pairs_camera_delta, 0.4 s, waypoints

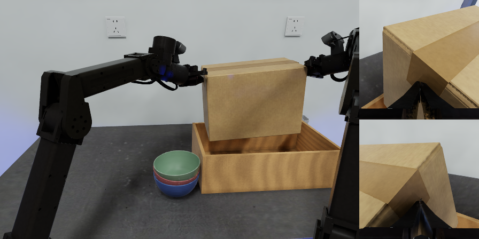R 386 -155 810, -60 6 80, 80 3 60, 0. L 71 -129 814, 73 6 68, 68 2 -73, 0. Camera 521, 0 -93 -38

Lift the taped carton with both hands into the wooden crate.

R: position x=+27 y=+29 z=+6 rotation rx=-2.2 ry=-5.8 rz=+1.8 | L: position x=+45 y=+8 z=+7 rotation rx=+3.1 ry=-0.2 rz=-2.9
